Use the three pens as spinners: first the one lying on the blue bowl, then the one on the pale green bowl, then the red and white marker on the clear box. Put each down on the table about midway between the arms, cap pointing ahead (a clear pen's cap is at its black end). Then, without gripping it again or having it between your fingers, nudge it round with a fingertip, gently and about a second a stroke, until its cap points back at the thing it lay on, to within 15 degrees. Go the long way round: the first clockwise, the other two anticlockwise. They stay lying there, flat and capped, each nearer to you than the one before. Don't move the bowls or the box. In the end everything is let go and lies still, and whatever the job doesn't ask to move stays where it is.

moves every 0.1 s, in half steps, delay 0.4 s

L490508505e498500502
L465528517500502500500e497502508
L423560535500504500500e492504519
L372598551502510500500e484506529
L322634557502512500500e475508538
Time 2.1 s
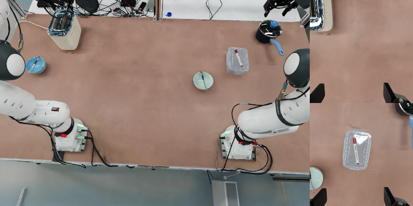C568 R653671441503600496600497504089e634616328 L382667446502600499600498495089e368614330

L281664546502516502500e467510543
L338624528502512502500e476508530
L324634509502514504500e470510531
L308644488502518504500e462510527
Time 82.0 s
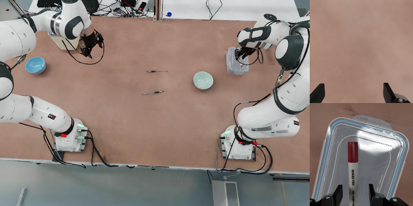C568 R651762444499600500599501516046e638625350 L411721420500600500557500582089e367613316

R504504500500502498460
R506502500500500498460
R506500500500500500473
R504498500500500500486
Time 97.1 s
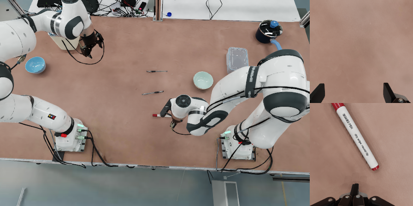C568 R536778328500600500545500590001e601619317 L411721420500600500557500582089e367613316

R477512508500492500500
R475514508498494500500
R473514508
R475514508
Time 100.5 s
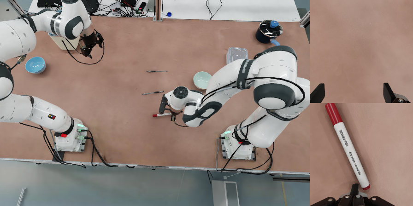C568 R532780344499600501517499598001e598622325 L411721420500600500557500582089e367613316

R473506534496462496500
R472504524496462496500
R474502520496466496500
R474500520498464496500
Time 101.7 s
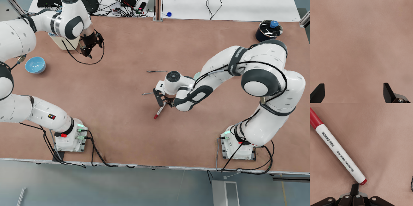C568 R523781364499600501460498592001e595627336 L411721420500600500557500582089e367613316

R491502487498486496500
R495502490496492496500
R499502492496496496500
R499502492
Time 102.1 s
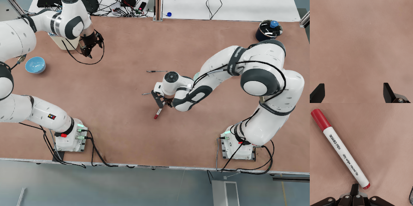C568 R521780363499600501449498586001e594628336 L411721420500600500557500582089e367613316

R499502490
R497502492
R498502494
hold
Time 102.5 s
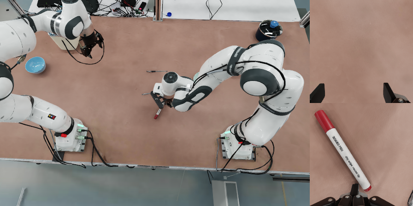C568 R521780363499600501447499585001e594628336 L411721420500600500557500582089e367613316

hold
hold
hold
hold
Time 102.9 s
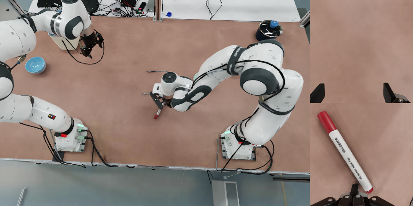C568 R520781362500600500446500584001e594628337 L411721420500600500557500582089e367613316

hold
R485502509500484500500
R468506521500468500500
R448506526500454500500
R432508528500448500500
R424510524500446500500
R421510521502446500500
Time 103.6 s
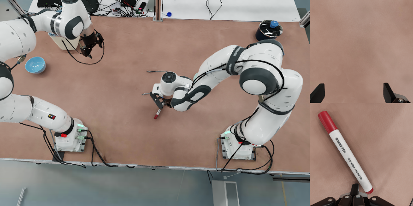C568 R519781362500600500441500581001e593629338 L411721420500600500557500582089e367613316

R443510515502462500500
R447508510502464500500
R454506506502466500500
R454502504504466500500
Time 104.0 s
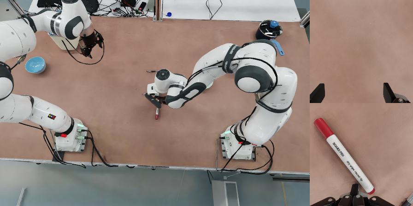C568 R509780365500600499422501562001e590633341 L411721420500600500557500582089e367613316

R466502505504474500500
R470502502504474500500
R476504502504474500500
R478504500504472500500
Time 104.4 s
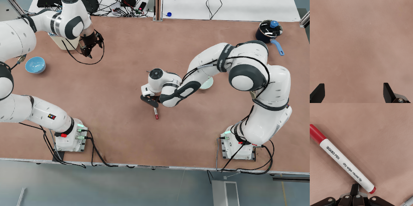C568 R502781366500600498412501548001e587636344 L411721420500600500557500582089e367613316

R478504500504474498500
R482504500504480498500
R482502500504472500500
R482502500504464500500
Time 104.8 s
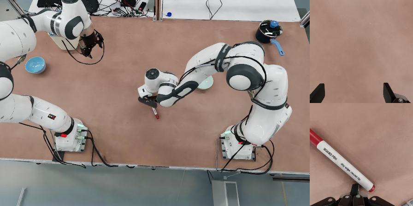C568 R498780365500600499407500536001e586638345 L411721420500600500557500582089e367613316

R486502499502466500500
R490502501502476500500
R494504504504486500500
R496504504504492500500
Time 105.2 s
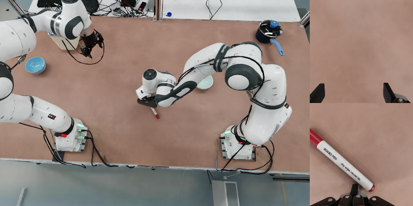C568 R495780364500600499403500524001e585639346 L411721420500600500557500582089e367613316

R498504504
R498504502
R498504502
R498504502
